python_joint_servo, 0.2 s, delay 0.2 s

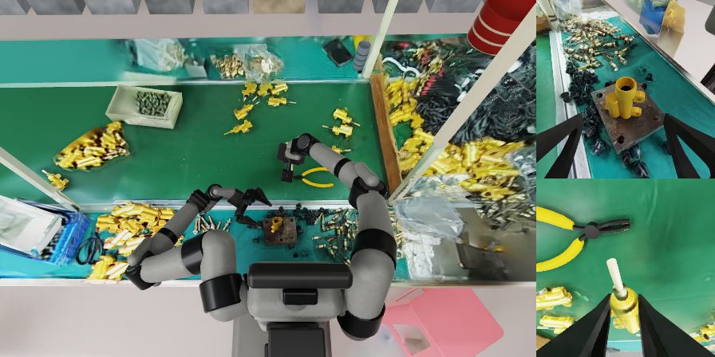R joints -60 9 -68 -55 -59 -28 -54, 564 -26 68, 31 -8 -95, 19 98 -2, 27. L joints -5 59 -26 -113 20 -13 -81, 312 80 102, -37 -83 -42, -92 40 1, 84. Camera -114 44 1196, 46 2 -89, 2 -100 -1
right.servo_j([-1.040, 0.155, -1.187, -0.956, -1.024, -0.494, -0.950])
right.gripper.move(0.027)
left.servo_j([-0.094, 1.032, -0.456, -1.971, 0.354, -0.233, -1.416])
left.gripper.move(0.084)

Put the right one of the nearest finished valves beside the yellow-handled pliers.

right.servo_j([-0.944, 0.015, -1.149, -0.788, -1.205, -0.531, -0.836])
right.gripper.move(0.000)
left.servo_j([-0.154, 0.888, -0.590, -1.878, 0.247, -0.260, -1.453])
